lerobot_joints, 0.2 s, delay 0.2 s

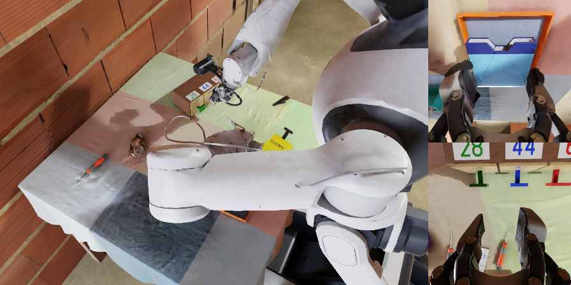R joints 28 -78 -58 -98 100 38 -18, 465 -144 98, 41 -10 -91, -27 -96 -1, 45. L joints -9 -58 44 -118 20 5 -50, 248 151 44, 0 -1 -100, -100 -6 0, 68. Camera 69 600 969, 29 -52 -80, -87 -48 0
{"right_j1.pos": 28.4, "right_j2.pos": -78.0, "right_j3.pos": -57.7, "right_j4.pos": -97.7, "right_j5.pos": 100.2, "right_j6.pos": 37.5, "right_j7.pos": -18.2, "right_grip.pos": 38, "left_j1.pos": -8.6, "left_j2.pos": -57.9, "left_j3.pos": 43.8, "left_j4.pos": -117.8, "left_j5.pos": 20.3, "left_j6.pos": 4.9, "left_j7.pos": -50.1, "left_grip.pos": 56}

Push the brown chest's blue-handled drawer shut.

{"right_j1.pos": 28.4, "right_j2.pos": -78.0, "right_j3.pos": -57.8, "right_j4.pos": -97.7, "right_j5.pos": 100.2, "right_j6.pos": 37.5, "right_j7.pos": -18.2, "right_grip.pos": 38, "left_j1.pos": -6.3, "left_j2.pos": -59.2, "left_j3.pos": 44.3, "left_j4.pos": -115.9, "left_j5.pos": 21.3, "left_j6.pos": 5.9, "left_j7.pos": -49.0, "left_grip.pos": 23}
